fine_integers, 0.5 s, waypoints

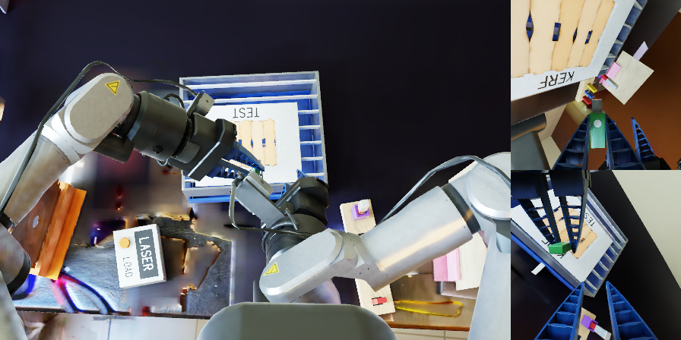R 356 -56 206, 70 3 -71, 58 -59 55, 28. L 379 9 179, -18 -80 -58, 45 -59 67, 18. Camera 134 2 1142, 25 1 -97, 2 -100 0
35576,-5602,20590,23550,12038,9811,2779,37941,882,17896,21825,4226,-4684,1756

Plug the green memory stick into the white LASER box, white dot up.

36303,-11890,21225,27014,8893,7128,2813,34718,7489,17356,23316,-59,-3245,0
